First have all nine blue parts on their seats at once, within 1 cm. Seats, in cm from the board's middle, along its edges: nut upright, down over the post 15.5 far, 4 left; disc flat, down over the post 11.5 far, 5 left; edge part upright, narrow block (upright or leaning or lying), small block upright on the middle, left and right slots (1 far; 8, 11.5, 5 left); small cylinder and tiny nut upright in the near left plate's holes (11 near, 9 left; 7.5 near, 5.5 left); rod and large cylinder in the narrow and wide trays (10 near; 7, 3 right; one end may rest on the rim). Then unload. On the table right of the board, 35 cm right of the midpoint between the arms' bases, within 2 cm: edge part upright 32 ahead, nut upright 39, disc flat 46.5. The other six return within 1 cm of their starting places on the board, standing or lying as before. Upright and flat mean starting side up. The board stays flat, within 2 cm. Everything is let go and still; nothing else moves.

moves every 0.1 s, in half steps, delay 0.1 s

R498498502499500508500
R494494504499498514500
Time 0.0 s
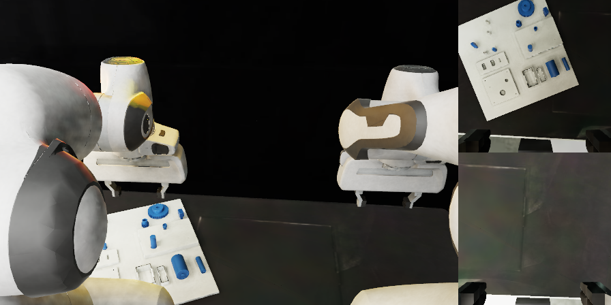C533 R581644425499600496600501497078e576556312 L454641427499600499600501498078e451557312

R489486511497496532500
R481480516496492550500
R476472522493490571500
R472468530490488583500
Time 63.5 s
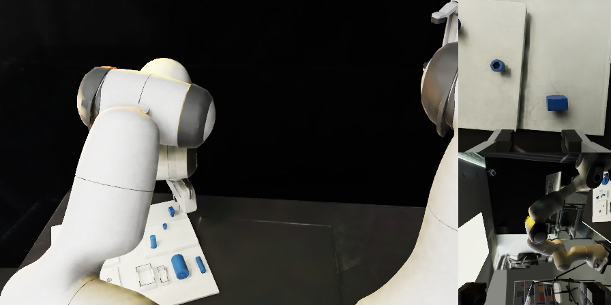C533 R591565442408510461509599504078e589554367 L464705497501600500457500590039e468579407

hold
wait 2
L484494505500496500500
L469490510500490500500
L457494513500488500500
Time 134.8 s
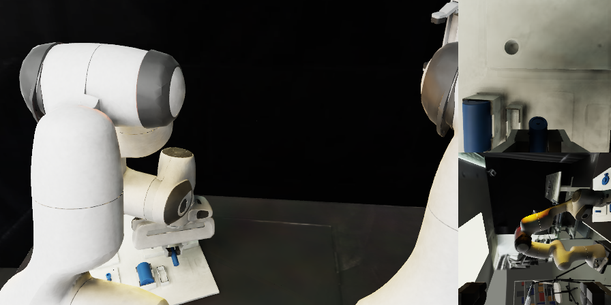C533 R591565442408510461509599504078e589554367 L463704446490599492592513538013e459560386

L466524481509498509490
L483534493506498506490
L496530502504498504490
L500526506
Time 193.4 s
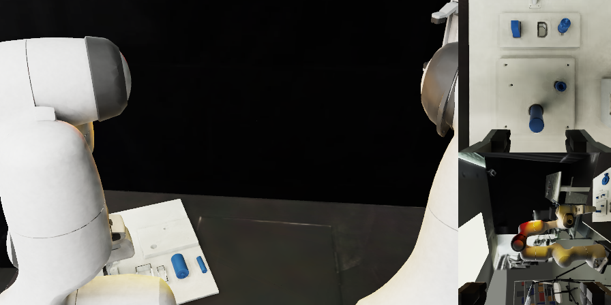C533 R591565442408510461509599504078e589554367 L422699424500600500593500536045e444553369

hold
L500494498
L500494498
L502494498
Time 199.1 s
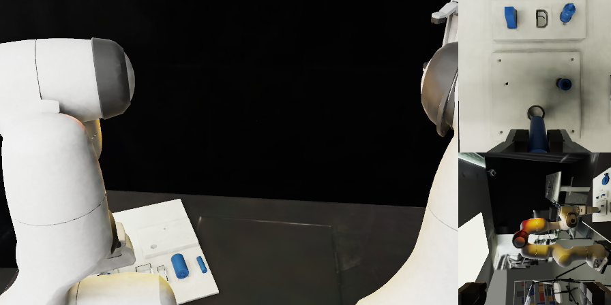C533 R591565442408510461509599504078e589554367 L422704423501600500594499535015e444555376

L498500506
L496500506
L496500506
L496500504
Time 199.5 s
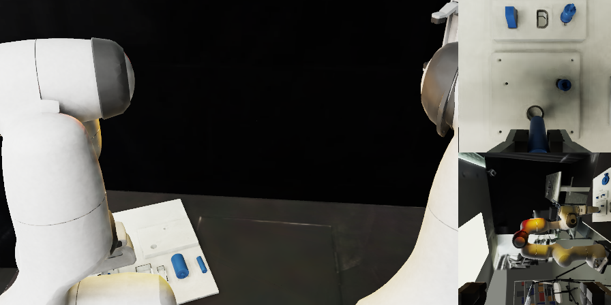C533 R591565442408510461509599504078e589554367 L423704423501600500593500536015e444555376

L496500504
L496500504
L496500504
L496500504
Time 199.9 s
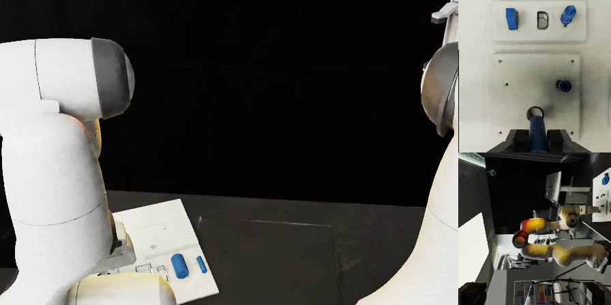C533 R591565442408510461509599504078e589554367 L422704423500600500593500536015e444555376

hold
hold
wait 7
L504480506
L509456513
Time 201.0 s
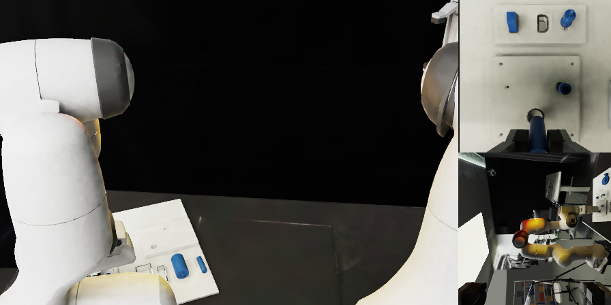C533 R591565442408510461509599504078e589554367 L422704424500600501593500536015e444555375

L531426544
L556400572
L585406608
L602422630500502496490
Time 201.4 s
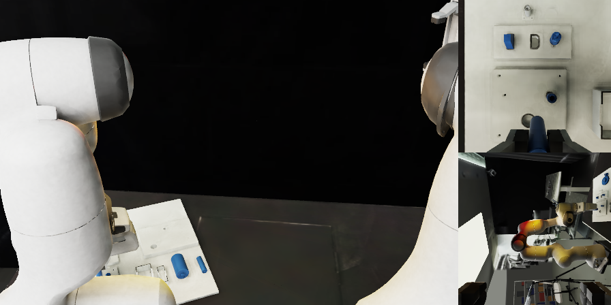C533 R591565442408510461509599504078e589554367 L425696430499600500593501536015e445553370

L613470640
L616514645
L600562629494500496490
L585598612492498495490
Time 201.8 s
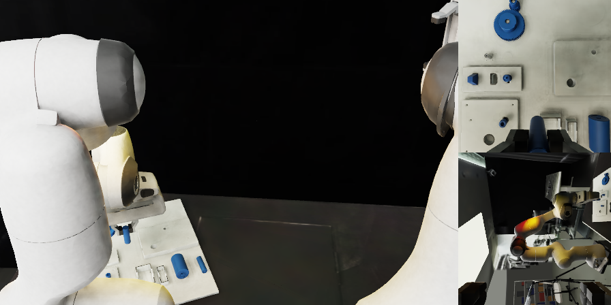C533 R591565442408510461509599504078e589554367 L439687450499600503594500535015e449553370

L561612582492498495490
L543606561494498496490
L529576538
L522542522
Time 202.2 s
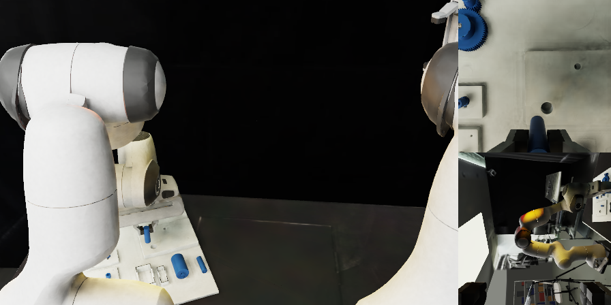C533 R591565442408510461509599504078e589554367 L447700461499600500594501534015e452561387

L519516515
L521502508502496496490
L521500506502496496490
L520500504
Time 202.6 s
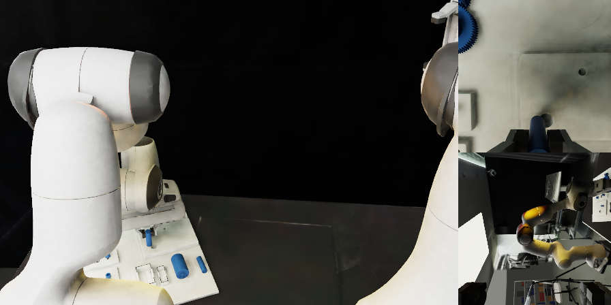C533 R591565442408510461509599504078e589554367 L447704463499600499594501535015e452564392

L518500503
L512502501
L506502502
hold
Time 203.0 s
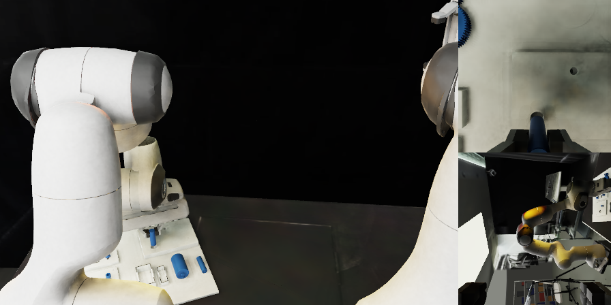C533 R591565442408510461509599504078e589554367 L449703464500600499593500536015e453564392

hold
hold
hold
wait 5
L496504500e498502504
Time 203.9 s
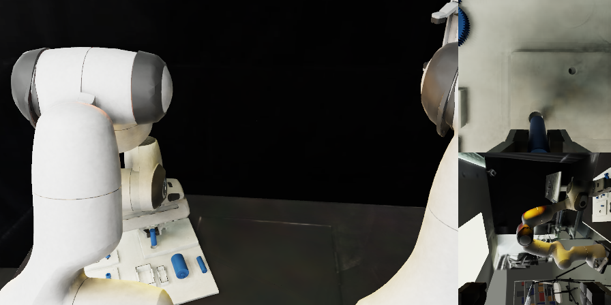C533 R591565442408510461509599504078e589554367 L450703464501600499593500536015e453564392

L496510500e499506508
L496512500e499506510
L498510500e499506508
L498506502
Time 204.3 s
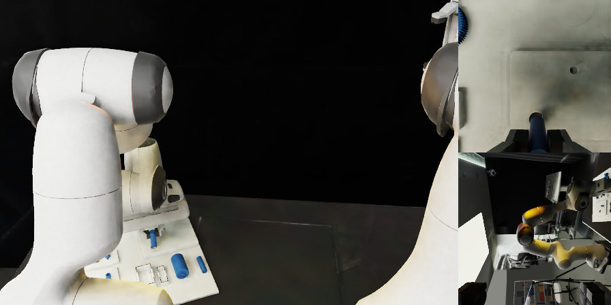C533 R591565442408510461509599504078e589554367 L449705464501600499593500536015e453564393

hold
hold
hold
hold
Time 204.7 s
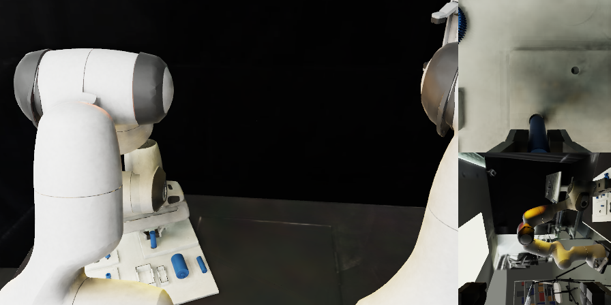C533 R591565442408510461509599504078e589554367 L449705464500600499593500536015e453565394

hold
hold
hold
hold
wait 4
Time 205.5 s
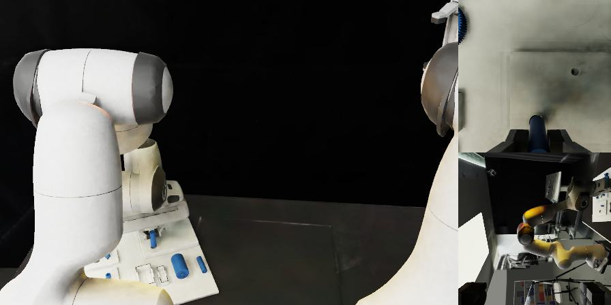C533 R591565442408510461509599504078e589554367 L449705464501600499593500536015e453565394

hold
L500502498
hold
L500504498
L500504498
L498506498
L498506500
L500508500
L500508502
L500510502
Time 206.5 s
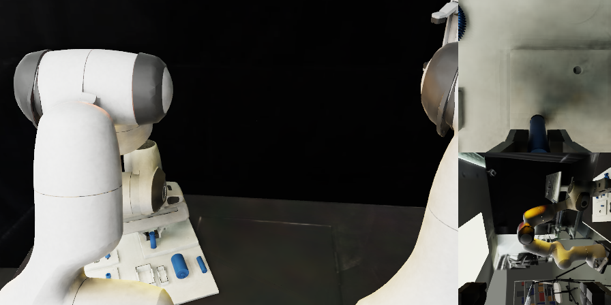C533 R591565442408510461509599504078e589554367 L449706464501600499593500536015e453565394

L500512502
L500514502
L500514502
L500514502
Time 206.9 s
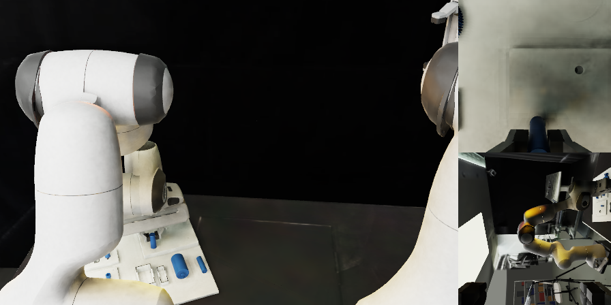C533 R591565442408510461509599504078e589554367 L449707464501600499593500536015e453566395

L500512502
L500510502
L500506502
L500504502
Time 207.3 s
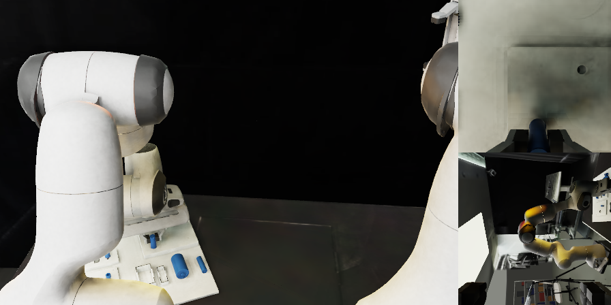C533 R591565442408510461509599504078e589554367 L449709464501600498593500536015e453567396

hold
hold
L500498502504500500517
L500496500504500500517
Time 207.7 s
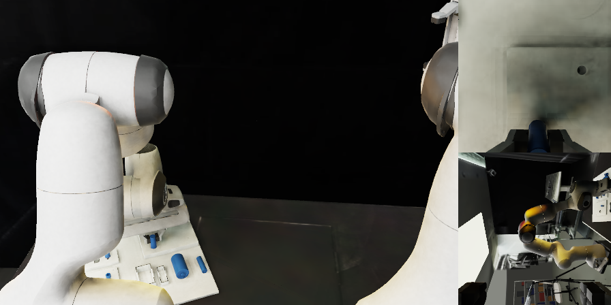C533 R591565442408510461509599504078e589554367 L449709464501600499593500536016e453567396

L500478498502500500516
L500460496
L500434496
L500410494
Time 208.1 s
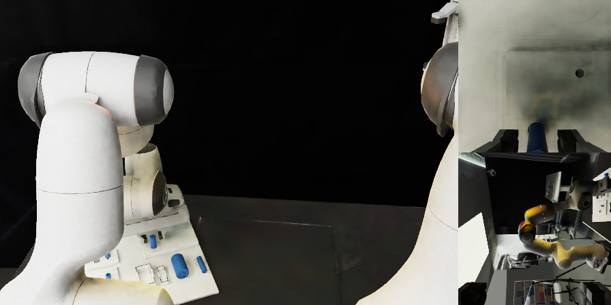C533 R591565442408510461509599504078e589554367 L449708465501600500593499536032e453566396

L490404477
L477406460
L450424422
L427442389
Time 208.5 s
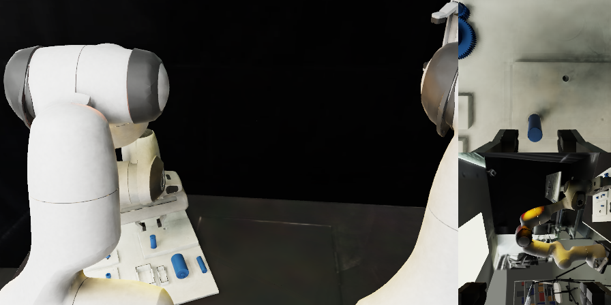C533 R591565442408510461509599504078e589554367 L448698465502600501593498536032e452561388

L407472361
L396494346
L409520359
L426542377
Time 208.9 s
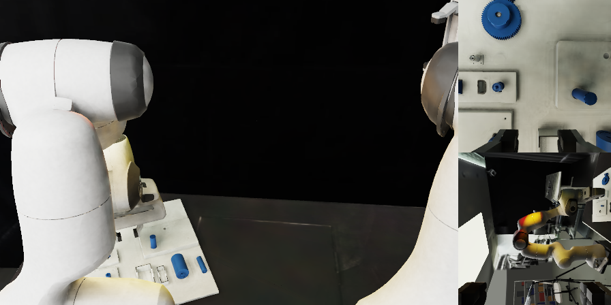C533 R591565442408510461509599504078e589554367 L434696450501600500593499536032e448557379

L455548411
L475552440
L492538469
L501526486
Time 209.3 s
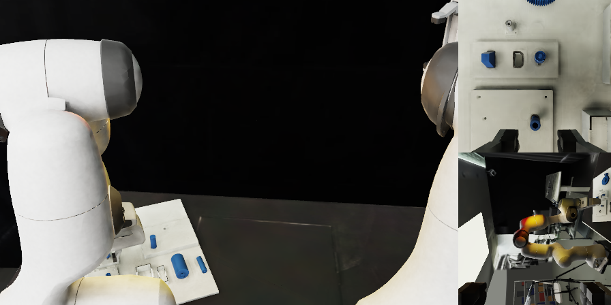C533 R591565442408510461509599504078e589554367 L426702436501600500593499536032e445557379

L506512494
L506502498
hold
hold
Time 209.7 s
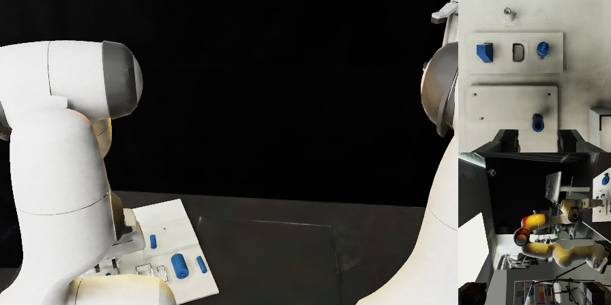C533 R591565442408510461509599504078e589554367 L426705435500600500594500535032e445558382

hold
hold
hold
hold
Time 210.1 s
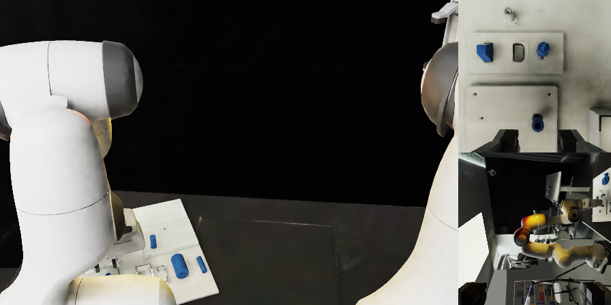C533 R591565442408510461509599504078e589554367 L426705435501600500593499536032e445558382

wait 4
L502508498
L502518498
L502530498
L500540496
L496546494
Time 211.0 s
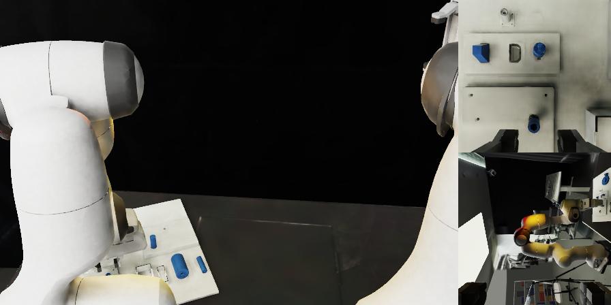C533 R591565442408510461509599504078e589554367 L427705436501600501593499536032e445558383

L492546495
L490540497
L490534501
L490526505
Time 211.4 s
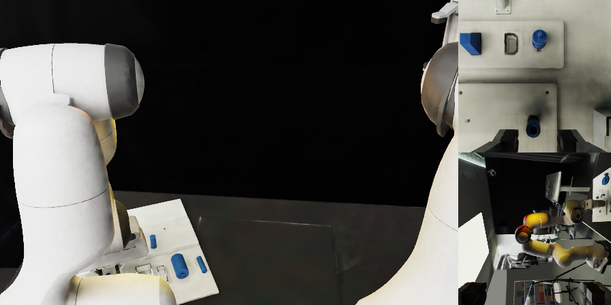C533 R591565442408510461509599504078e589554367 L427710434500600501593499536032e444561387

L490520507
L491516509
L490514507
L492514507
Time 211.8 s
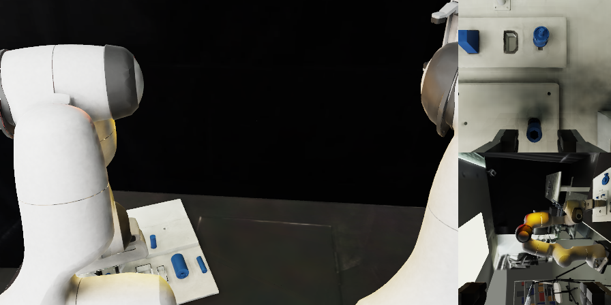C533 R591565442408510461509599504078e589554367 L427711435500600501593499536032e443562388

L494512504
L498508502
hold
hold
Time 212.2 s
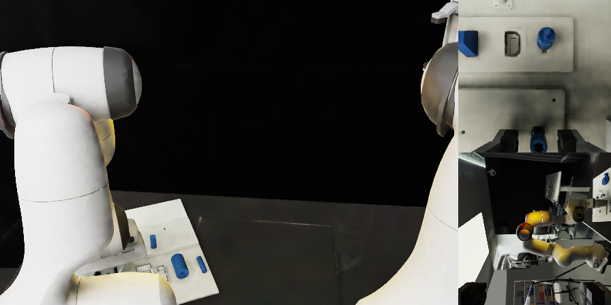C533 R591565442408510461509599504078e589554367 L426713435501600500593499536032e442563390

L502496500
L500494498
L500494498
L500494498
L500494498
L500494498
L500494498
L500494498
L500494498500500500492
L500494498500500500492
L500496498500500500484
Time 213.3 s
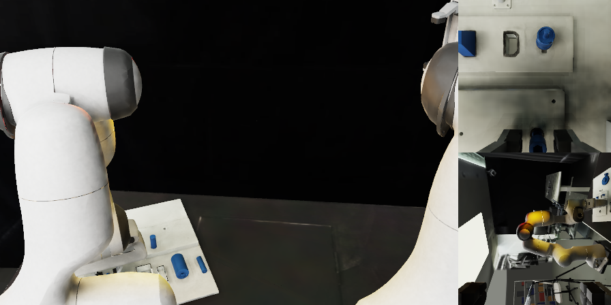C533 R591565442408510461509599504078e589554367 L426713435501600500593499536023e442563391

L502496498500500500487
L502498496500500500489
L502498496500500500491
L502498496500500500495
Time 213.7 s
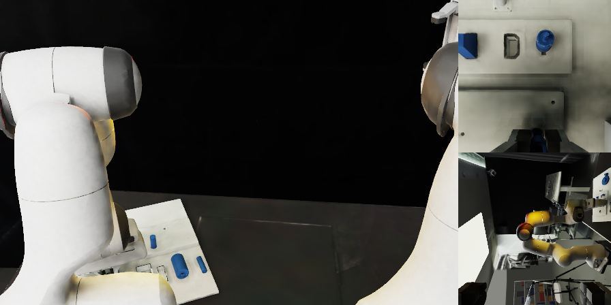C533 R591565442408510461509599504078e589554367 L426713436501600500593499536012e442563390

L502500496500500500495
L502496496500500500495
L502494494
L502486494
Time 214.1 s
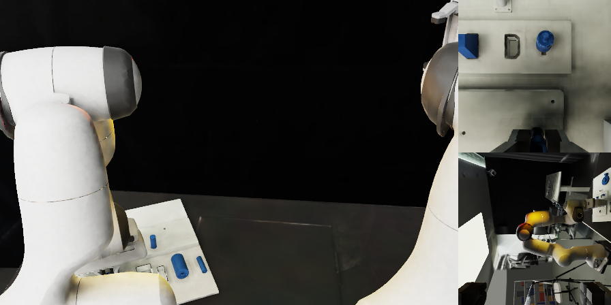C533 R591565442408510461509599504078e589554367 L426712436501600501593499536012e442563390

L502480494
L502474496
L502470498
L502476498
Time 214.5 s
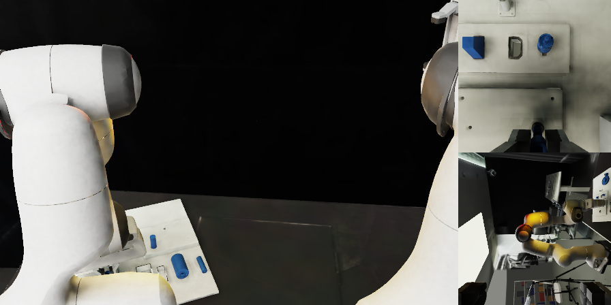C533 R591565442408510461509599504078e589554367 L426710435501600501593499536012e443561387

L504486500
L504494500
L504500500
L504502502
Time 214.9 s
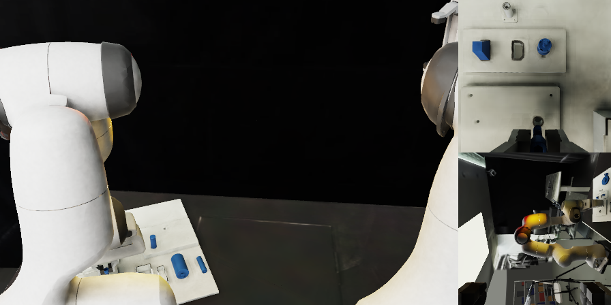C533 R591565442408510461509599504078e589554367 L426707435501600502593499536012e444559384

L504502502
L502502504
L502500504
L500500504
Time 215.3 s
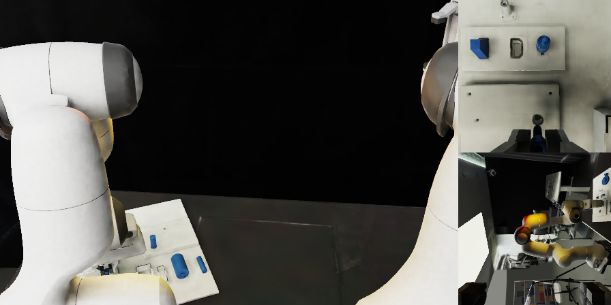C533 R591565442408510461509599504078e589554367 L426707435501600501594499535012e444559384

L500500504
L498500504
L498500504
L498500504
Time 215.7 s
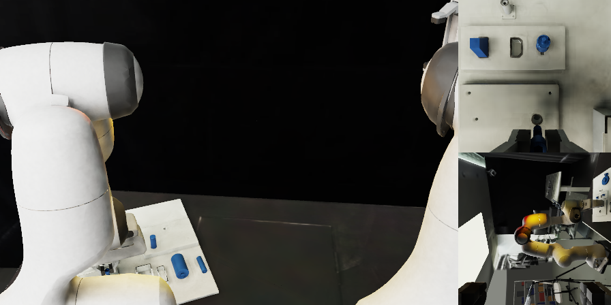C533 R591565442408510461509599504078e589554367 L426707435500600500593499536012e444559384

hold
hold
hold
hold
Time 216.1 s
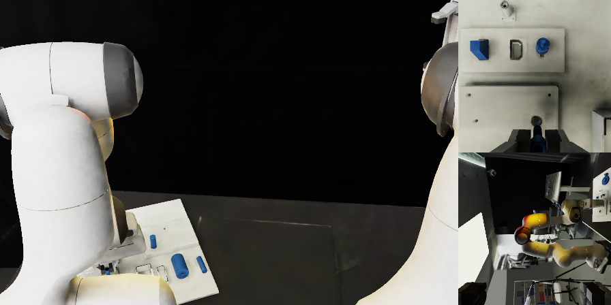C533 R591565442408510461509599504078e589554367 L426707435501600501593499536012e444559384

hold
L504482506
L507462513
L523434538
L541412561
L563412593
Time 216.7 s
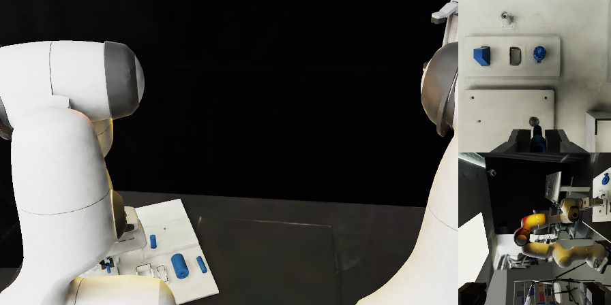C533 R591565442408510461509599504078e589554367 L427703438500600499593500536012e446558381

L577422616504500500490
L585456632
L587486642502500502490
L587528642
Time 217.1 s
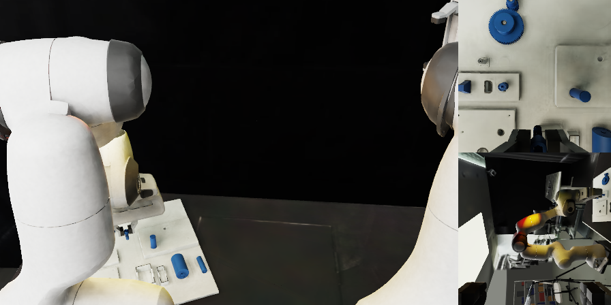C533 R591565442408510461509599504078e589554367 L438690454500600502593499536012e450556377

L585562642
L572594625
L561610608498502502490
L542608579
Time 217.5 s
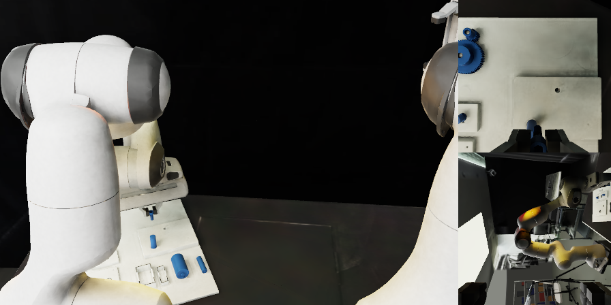C533 R591565442408510461509599504078e589554367 L449693473499600503593500536012e454561388

L529596558
L519566537
L514540523
L511522515
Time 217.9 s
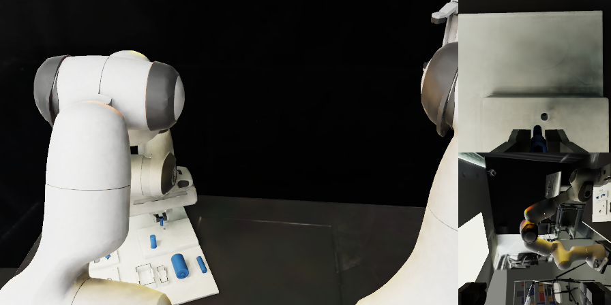C533 R591565442408510461509599504078e589554367 L453705480498600501594502535012e457570400

L511512511
L511512509
L511514507
L508514503
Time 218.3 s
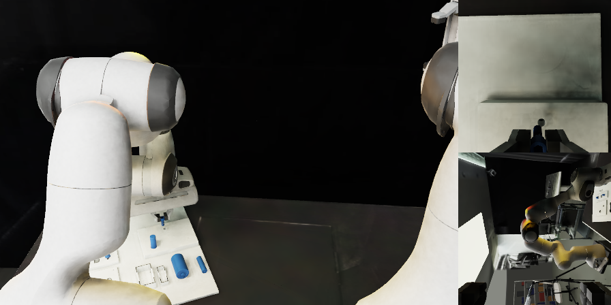C533 R591565442408510461509599504078e589554367 L453705481498600502594502535012e457571401

L504512502
L500508502
L496502502
L496498502
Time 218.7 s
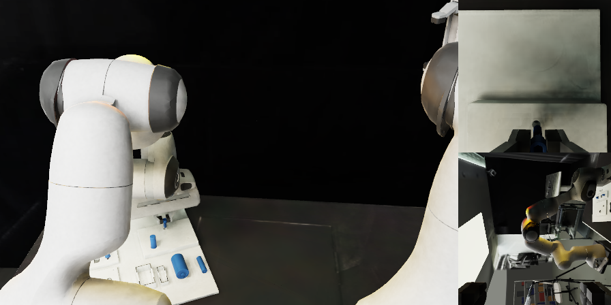C533 R591565442408510461509599504078e589554367 L455707481499600502593501536012e457572402

L498496502
hold
hold
hold
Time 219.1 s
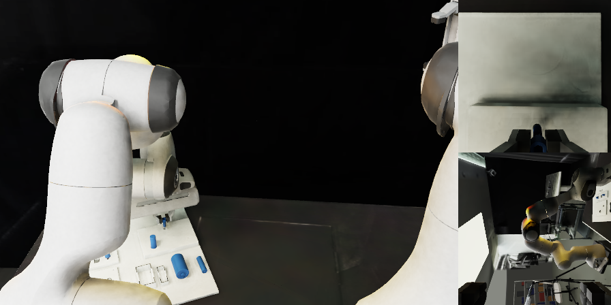C533 R591565442408510461509599504078e589554367 L454707482499600503593500536012e457572402

hold
L500498496
L498498496
L498498496
L498500496e498500500
L500506496498500498490e496502502
L500510496e496504504
L500510496e496504504
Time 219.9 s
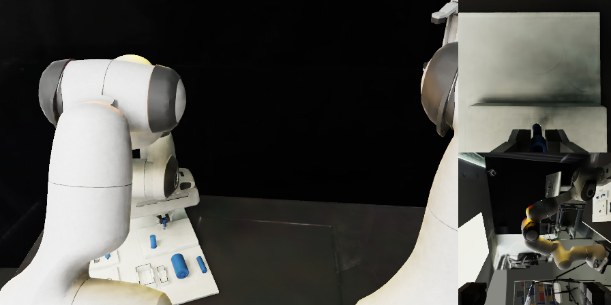C533 R591565442408510461509599504078e589554367 L454707482499600503593500536012e457572402

L500508496
L500508496
L502506498
L502506498
L500506498
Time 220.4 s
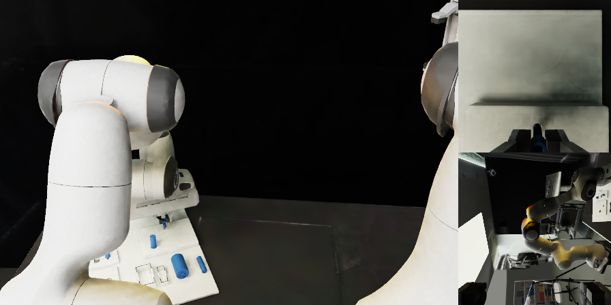C533 R591565442408510461509599504078e589554367 L454708482500600502593500536012e456572403

hold
hold
hold
hold
